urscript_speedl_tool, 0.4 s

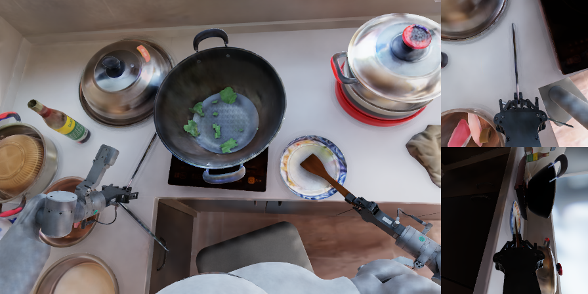R 245 819 113, -70 26 67, -16 -96 22, 7. L -383 826 153, 14 92 37, 95 -2 -32, 6. Camera 873, -12 94 31, 99 12 0

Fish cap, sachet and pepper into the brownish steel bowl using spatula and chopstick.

speedl(in_tool([0.000, -0.003, -0.001, 0.00, 0.00, 0.00]), a=5) # right
rq_move(255) # right
speedl(in_tool([-0.011, 0.001, 0.016, -0.01, -0.10, 0.00]), a=5) # left
rq_move(255) # left
